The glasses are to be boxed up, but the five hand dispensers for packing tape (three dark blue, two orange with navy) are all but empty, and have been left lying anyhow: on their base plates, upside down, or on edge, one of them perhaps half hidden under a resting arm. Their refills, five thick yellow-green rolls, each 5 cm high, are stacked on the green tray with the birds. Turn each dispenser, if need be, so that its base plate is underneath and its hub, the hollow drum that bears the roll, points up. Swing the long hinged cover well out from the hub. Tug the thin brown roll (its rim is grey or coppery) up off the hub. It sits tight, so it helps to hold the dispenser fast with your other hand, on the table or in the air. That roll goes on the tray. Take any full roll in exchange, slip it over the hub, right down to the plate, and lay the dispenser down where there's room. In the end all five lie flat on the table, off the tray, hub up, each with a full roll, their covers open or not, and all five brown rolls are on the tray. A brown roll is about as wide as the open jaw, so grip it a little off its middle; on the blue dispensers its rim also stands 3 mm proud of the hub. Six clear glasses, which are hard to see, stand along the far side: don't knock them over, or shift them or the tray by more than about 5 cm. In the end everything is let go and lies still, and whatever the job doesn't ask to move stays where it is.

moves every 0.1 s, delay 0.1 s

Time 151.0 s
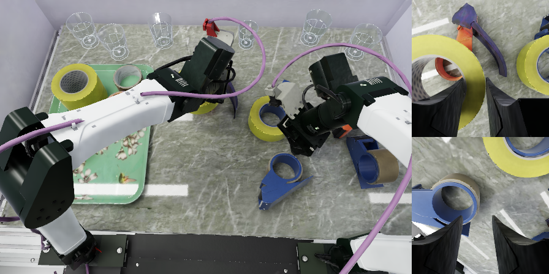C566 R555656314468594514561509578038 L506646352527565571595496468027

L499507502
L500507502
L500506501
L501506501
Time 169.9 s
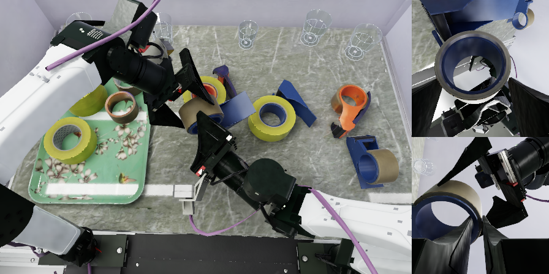C566 R495619315425500566484403482013 L495624320566575504572435526086

hold
L500501501499500501479
L500501501499500501479
L500500500499501500484
L501500500499501500484
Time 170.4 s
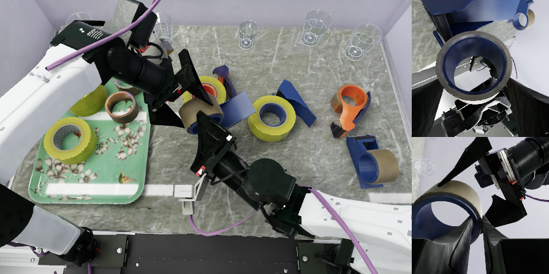C566 R495619315425500566484403482013 L495624320566575505572435526082

L501500500499501500484
R500500500500499500526
R500500500500499500526
R499500500500499500524
R500504500 L501497501
R500506500 L501494502503501499490
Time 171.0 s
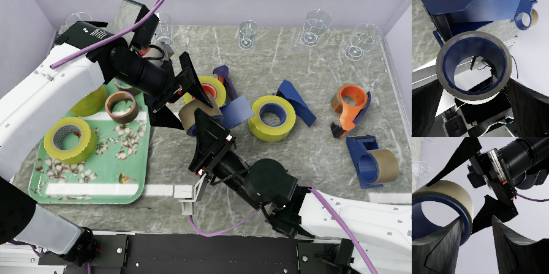C566 R495617314424498565487403481038 L495626320565576502573437528082

R501506501 L501494502503500499490
R501506501 L501495502
R504506493 L501496501
R508507485 L501497501
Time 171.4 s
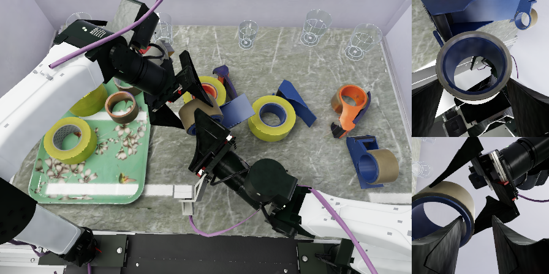C566 R495617314424498565487403481038 L495625320565576503573437527082

R513508477 L501497501
R517510471499501497500 L500497501
R519511471499503497500 L505495506
R520512473499504497500 L509493511503499500490
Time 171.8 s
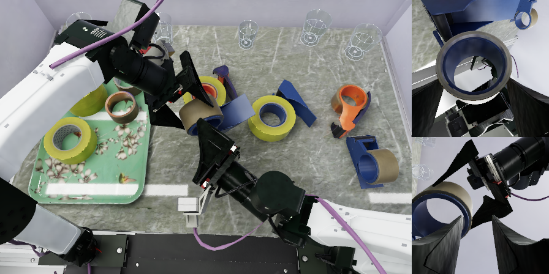C566 R496617307422497563488403480038 L495625320565576503573437526082

R522516487492508499512 L513491514504499501490
R524519501485511501512 L515495516
R526520512479514503509 L515501516502498504490
R526522514475515505500 L513504516504497507490
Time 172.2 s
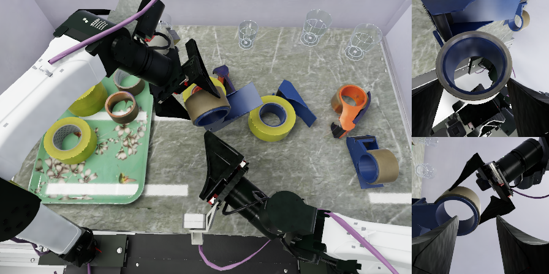C566 R500617302424498565491402485049 L499620324566575508572434521082

R525521514473515506500 L513503515506496508490
R523518514472515508500 L512501515508496509490
R522515514472515509500 L505502508509495509490
R523515515472516509500 L497506500509495510490
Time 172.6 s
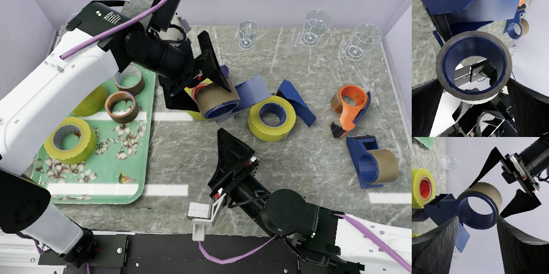C566 R506621304431508572498400508049 L504618327562577515575436515082

R525517516472516509500 L490509493509494510490
R526518514472516508500 L486506488511494509490
R526518513472516509500 L484505487513495508490
R526517512472515509500 L484505489514495507490
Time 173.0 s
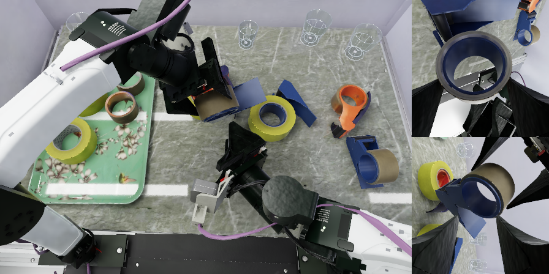C566 R511623308439519577510406531049 L503620324555581522581442511082

R525516511472515509500 L485510492515495507490
R524517510471514509500 L485514494514495508490
R522517508471513509500 L486518496515495509490
R521517506471513509500 L488518499515495508490
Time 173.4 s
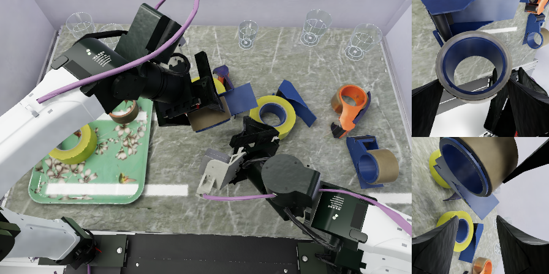C566 R517625312447531579525417550049 L499621318550581532584446505082

R521518505471512509500 L488519500516495508490
R521518504471512509500 L487519502516495508490
R520519504471512509500 L488519503517495508490
R519520503471512509500 L488519505518495508490
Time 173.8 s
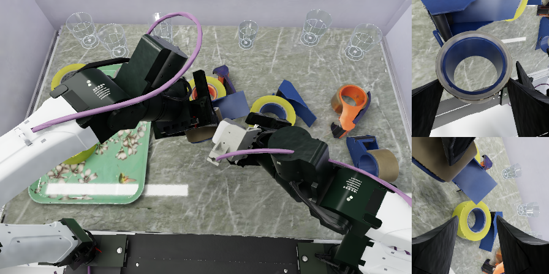C566 R523627316452543576541434563049 L496627314544580542588452501082

R518521502471511509500 L488519505518495508490
R518520501470511509500 L488519506518495508490
R518518501470511510500 L488519507518494508490
R516516501470511510500 L488519507518494508490
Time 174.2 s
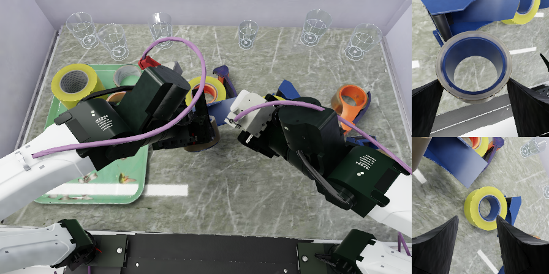C566 R530630319456556571556455570049 L494633311539577551591458495082

R516516499471510510500 L488518507519494508490
R515516498471510510500 L487518507519494508490
R515516497471510510500 L487517508519493508490
R515515498470510510500 L486516508519493508490
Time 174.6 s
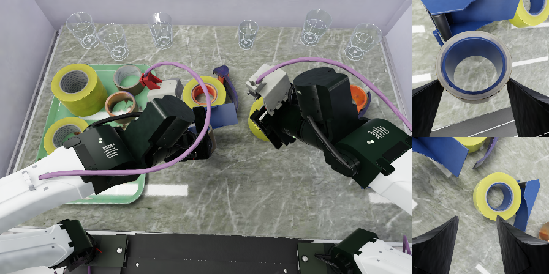C566 R535633322457566561568479570049 L492639309534572561593465490082

R498514496477502506509 L486516508519493508490
R480514494483494503509 L485516507519493508490
R464514491489486500507 L484516507519492508490
R457513492492483498500 L484515507520492508490
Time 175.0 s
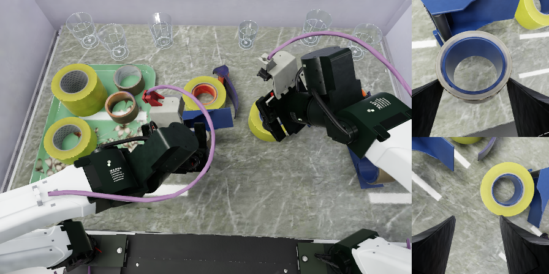C566 R535636324455574550572496570058 L491645307529566569595472486082

R455511495494482497500 L483515507520491508490
R456510498496482496500 L482514507520491508490
R458509499497481496500 L482514507520491508490
R459510498497481495500 L482514507520491508490
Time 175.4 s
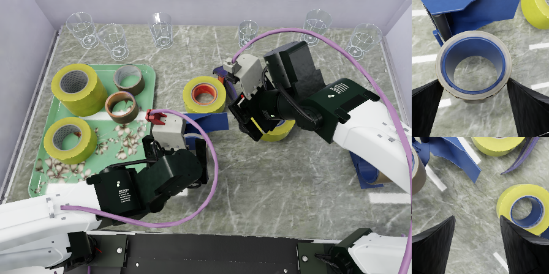C566 R521640325449577539559499580058 L489650305525558578597480483082

R459510498497480495500 L481515507520491508490
R459511497497480495500 L480517506520491509490
R459512495497480495500 L480516506518491509490
R461513494496480494500 L481512507516491508490
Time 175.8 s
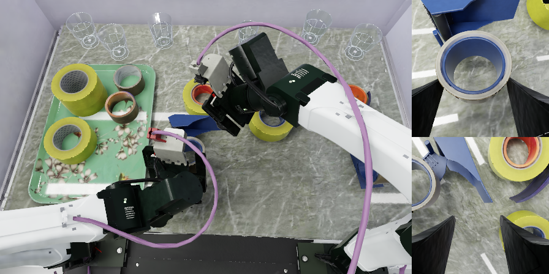C566 R508642327445578530545497589058 L488655304522548585598487482082

R461513494496480494500 L482508507514491506490
R461513494496480494500 L482508507513491506490
R463515493495479493500 L480513504514491508490
R464515491495479493500 L478518503516491510490
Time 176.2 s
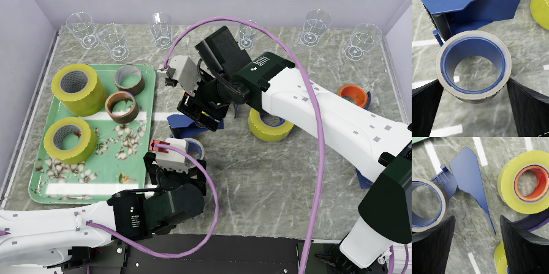C566 R494644330443580520528496596058 L487657304520540589598491482082

R465515491495479493500 L477525502514491509490
R470516489495481493500 L477525503511491506490
R479514487494484493500 L479518505509491503490
R485514486494486493500 L482512506508492501490
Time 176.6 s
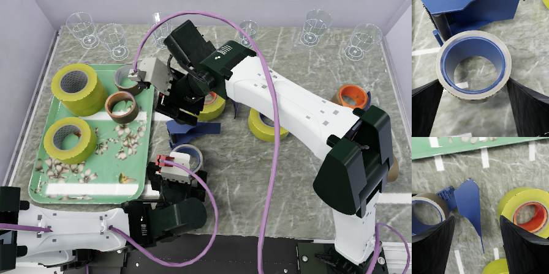C566 R481646332443581510512496599058 L486666303517536592598499482082

R489513486494488493500 L483509505507493501490
R491512487495489494500 L482509504507493502490
R493513486494491494500 L480509504506493504490
R496513485494492494500 L479508503506493504490
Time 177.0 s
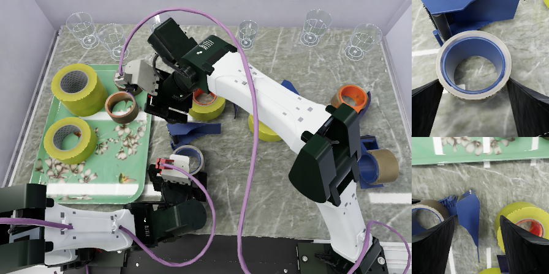C566 R475648333444583505502496600058 L487668304517533593599496483082

R498514486494493495500 L478506503505493505490
R500515486495493495500 L478504503505493505490
R500516486495493495500 L477504503505493506490
R499516487495493496500 L477504503505493506490
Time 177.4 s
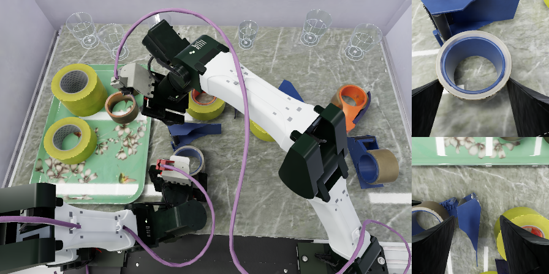C566 R474650333445584502498497600058 L487669304517533593599495483082

R499513488495494496500 L478504503505493506490
R501511487495495497500 L479503503504494506490
R502508487495496497500 L485500503504495504490
R503506487496497497500 L491498502503497502490
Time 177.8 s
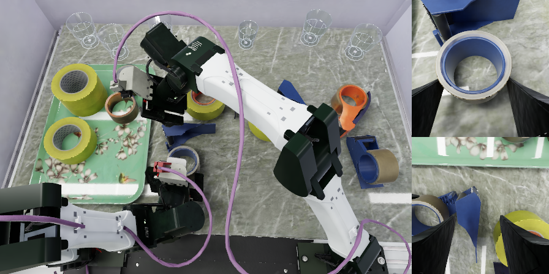C566 R473652333446584500495497600058 L483670304513531594599499487082

R503506487496497497500 L495498502502498501490
R503507488496497497500 L498499501
R503506488496497497500
R503506491496498497500
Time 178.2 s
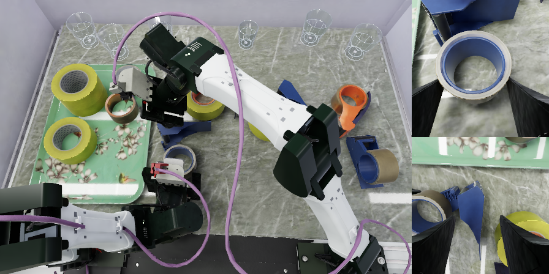C566 R473652331446584498494498600058 L481670305510529595599500489082

R503505495497499498500
R501504499
hold
R499498503
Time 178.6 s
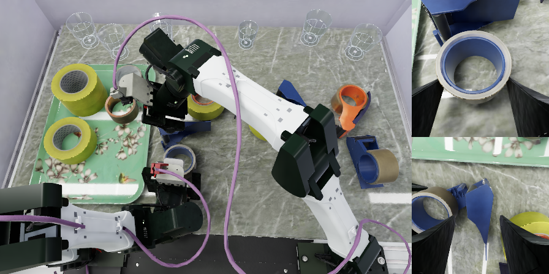C566 R474654329449586494492502600058 L481670305510529595599501489082

R499497503
R499497503
R500498502
R500498502
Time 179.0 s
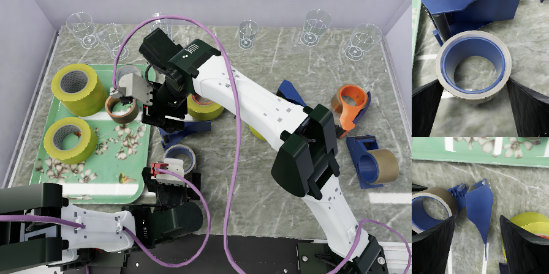C566 R473654329449586494492502600058 L481670305510529595599501489082

R499498502
R499498502
R499498501
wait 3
R494509505502502502500 L501503500
R488518509504503504500 L501505500
R490529507503503503500 L501504500
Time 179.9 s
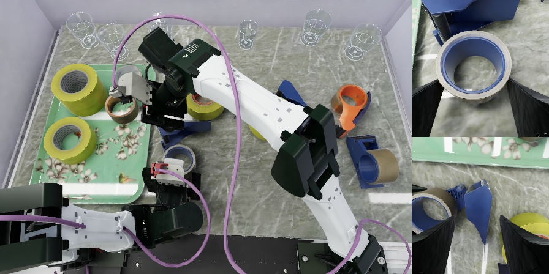C566 R472654330447585495492501600058 L481670305510529595599501489082

R496536504501503501500 L502501500
R501532499500502499500
R504528497499502498500
R503518497
